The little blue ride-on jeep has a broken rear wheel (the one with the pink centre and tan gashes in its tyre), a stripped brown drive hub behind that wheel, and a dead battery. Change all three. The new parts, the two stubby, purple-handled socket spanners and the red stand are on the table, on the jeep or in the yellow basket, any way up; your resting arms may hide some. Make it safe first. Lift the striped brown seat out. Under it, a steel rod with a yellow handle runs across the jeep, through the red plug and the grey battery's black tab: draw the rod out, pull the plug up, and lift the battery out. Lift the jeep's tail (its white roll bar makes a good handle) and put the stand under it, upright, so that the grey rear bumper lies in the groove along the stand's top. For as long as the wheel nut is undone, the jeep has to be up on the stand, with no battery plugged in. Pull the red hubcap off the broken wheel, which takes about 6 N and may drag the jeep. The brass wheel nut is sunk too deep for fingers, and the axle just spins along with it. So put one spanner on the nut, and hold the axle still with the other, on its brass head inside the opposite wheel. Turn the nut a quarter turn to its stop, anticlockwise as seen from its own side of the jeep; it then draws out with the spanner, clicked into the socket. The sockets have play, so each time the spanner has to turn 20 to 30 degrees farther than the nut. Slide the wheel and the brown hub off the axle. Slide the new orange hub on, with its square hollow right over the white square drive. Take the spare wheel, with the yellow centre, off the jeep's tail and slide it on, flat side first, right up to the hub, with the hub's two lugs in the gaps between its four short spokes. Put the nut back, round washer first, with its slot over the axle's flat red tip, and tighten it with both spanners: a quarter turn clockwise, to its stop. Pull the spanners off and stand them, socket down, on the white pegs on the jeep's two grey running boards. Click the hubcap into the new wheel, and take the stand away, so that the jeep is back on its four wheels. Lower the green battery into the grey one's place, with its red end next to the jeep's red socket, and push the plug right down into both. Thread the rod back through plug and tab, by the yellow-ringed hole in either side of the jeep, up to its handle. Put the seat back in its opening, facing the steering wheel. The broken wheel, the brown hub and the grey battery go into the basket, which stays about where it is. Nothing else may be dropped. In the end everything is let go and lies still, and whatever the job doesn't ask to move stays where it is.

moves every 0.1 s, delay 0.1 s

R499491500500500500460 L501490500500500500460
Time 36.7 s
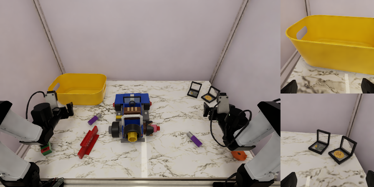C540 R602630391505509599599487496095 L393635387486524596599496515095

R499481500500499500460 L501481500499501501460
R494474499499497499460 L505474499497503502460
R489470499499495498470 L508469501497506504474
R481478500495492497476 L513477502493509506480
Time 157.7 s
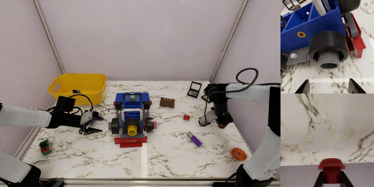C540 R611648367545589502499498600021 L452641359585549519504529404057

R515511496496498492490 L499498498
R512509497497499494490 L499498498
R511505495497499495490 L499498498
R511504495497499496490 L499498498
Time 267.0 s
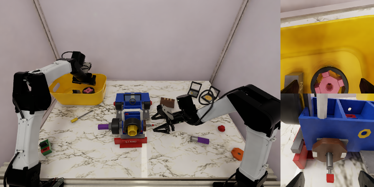C540 R517643364406535495494501600074 L413634436502584553599504489090

R501496501
hold
hold
hold
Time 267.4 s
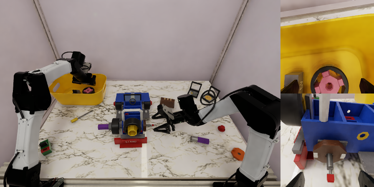C540 R517642364406535496495499600074 L413634436502585553599504489090

hold
hold
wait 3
R493502500496500500500
R486504499493500500500
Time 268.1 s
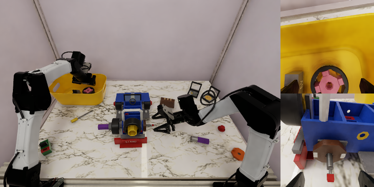C540 R517642364406534496495499600074 L413634436502585553599504489090

R481506499491500500500
R479507500491500500500
R484507504494501500500
R486506506496501500500
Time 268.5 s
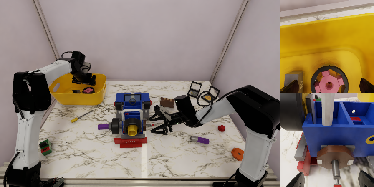C540 R513643361406534493495506600074 L413634436502585553599504489090

R486505507
R486506506
R486506506
R486506505
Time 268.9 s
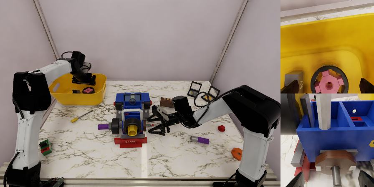C540 R510644361406534493495508600074 L413634436502585553599504489090

R487505506
R488505506
R489506506
R491505507
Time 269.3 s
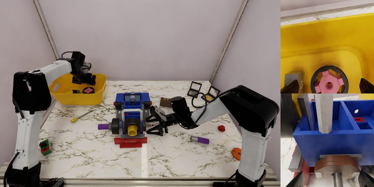C540 R508644361406534493496508600074 L413634436502585553599504489090

R492504506
R494504506
R494503506
R494503506
R494504505
R494504505
R495504505
R495504505
R495504505
R495504505
R495504505
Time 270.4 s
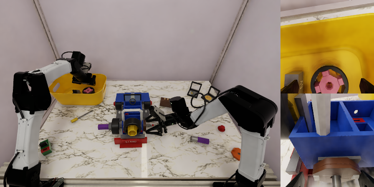C540 R507645362406534493496508600074 L413634436502585553599504489090

R495504504
R497502502
R498501501
hold
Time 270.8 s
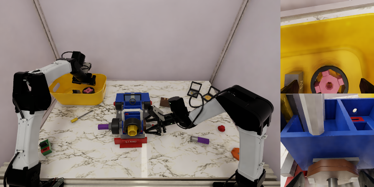C540 R506646363406534493496509600074 L413634436502585553599504489090

hold
R499500501500500500460
R499500501500500500460
R499500500500500500460
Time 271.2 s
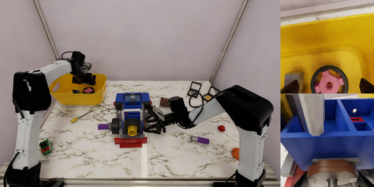C540 R506646363406534493496509600059 L413634436502585553599504489090

R499500500500500500460
R499500500500500500460
R499500500500500500460
hold
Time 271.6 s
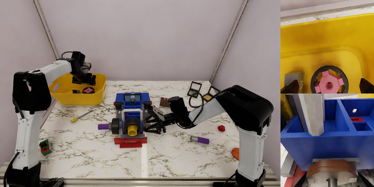C540 R506646363406534493496509600058 L413634436502585553599504489090

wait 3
R506500501
R512500501
R518500501
R523501500
R527501498
R531501498
R533501498
R533500498
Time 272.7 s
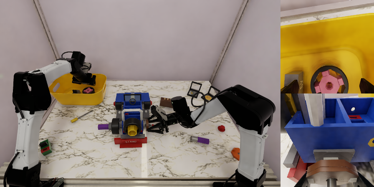C540 R511645363406533492494509599058 L413634436502585553599504489090

R527501498
R525500497
R523499495
R525499495
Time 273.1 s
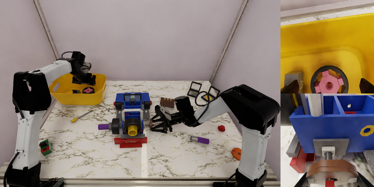C540 R514646364406533493495508600058 L413634436502585553599504489090

R525499495
R525499494
R525500493
R526500492497500499490
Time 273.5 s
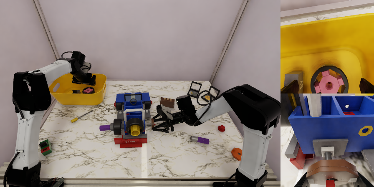C540 R517645365406534494495506600058 L413634436502585553599504489090

R525500492497500499490
R524500491496499499490
R519499493
R514498492
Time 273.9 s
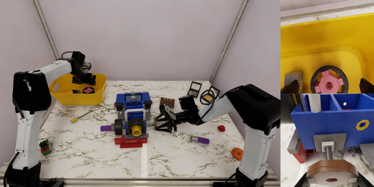C540 R520646365406534493496508600058 L413634436502585553599504489090

R511497492
R510496492
R509495493
R509495493
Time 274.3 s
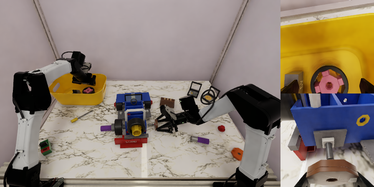C540 R521647365407535493496509600058 L413634436502585553599504489090

R509495493
R509495493
R509494493
R508495494
R505496494
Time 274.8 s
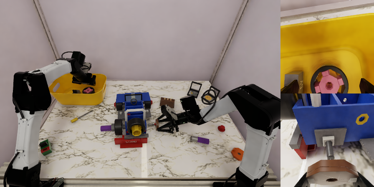C540 R523646365407535494496508600058 L413634436502585553599504489090

R503498494
R503498494
R503498494
R502498495
R502498495
R502498495
R502498495
R502498495
R503498495
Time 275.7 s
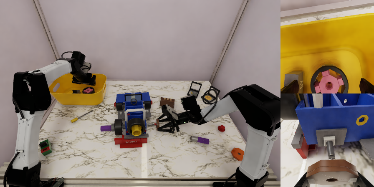C540 R523646364407535493496508600058 L413634436502585553599504489090

R502498497
R502498498
R501499498
R501499498
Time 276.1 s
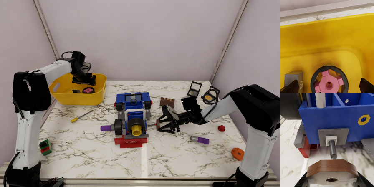C540 R523646363407535492495509599058 L413634436502585553599504489090

R501499499
R501499499
R501499499
R501498499
R501499499
R501499499
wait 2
R510491490501503501490 L501486499
R519484480502506502490 L502472498501499499500
R519483481503507502490 L502471497
R516474486505508503490 L507473488501498496500
R515471490505510502490 L511477478500496494500
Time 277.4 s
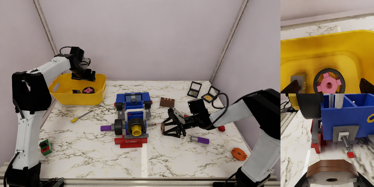C540 R529640356406533496498506600058 L414626438503582557599504489090

R514466490504511502490 L516474469502495491500
R511460492504511502490 L520463466506494488500
R505469499501509501490 L518460474509495489500
R500474503498508500490 L519459479511494487500
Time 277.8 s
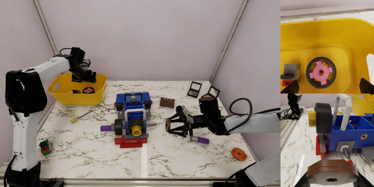C540 R533625351404527505504495600058 L419622428505583556600498494090

R495477505495507499490 L519466480510495486500
R492472507495507499490 L520474475508495485500
R484461513499506501490 L523473472508495484500
R478456518501505503490 L525468472510496483500
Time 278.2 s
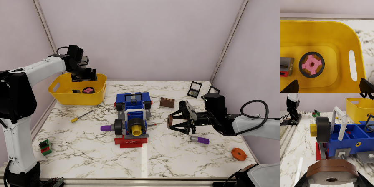C540 R533620351404526508507497600058 L423617423510578562599489498090

R475457521500505503490 L526466471511496482500
R481471519498505502490 L520471479509497485500
R478474522498505502490 L520473478508497485500
R474478525497505503490 L522475476507497484500
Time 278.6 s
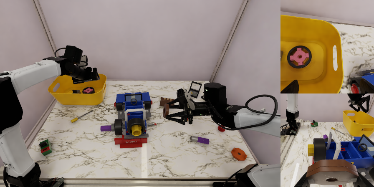C540 R527605354403521509508493599058 L431609415518570569597475500090

R468474528498505504490 L525478468506498482500
R474476525500505504490 L521478473506499484500
R473472528502505505490 L521474474507499483500
R470471531502506507490 L522475474507499482500
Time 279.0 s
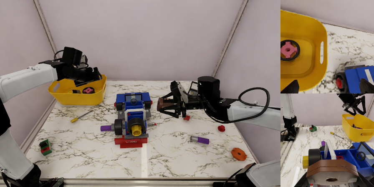C540 R521601358402520509508495600058 L437606408524565572594465500090

R463468535502505508490 L526478467505500481500
R471475528502505507490 L521482474504501484500
R472475528502505507490 L522479474504501483500
R471475528503506508490 L522479473504501482500
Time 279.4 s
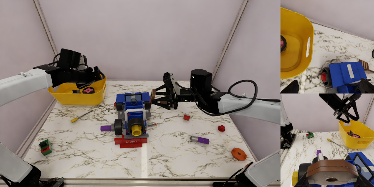C540 R513595364402516510509495599058 L443600400533558575588452499090

R466473531503506509490 L526482468503502481500
R466476531502506509490 L530479464503504479500
R470478530502506509490 L530476465503504477500
R474478528502506508490 L527478467502504478500
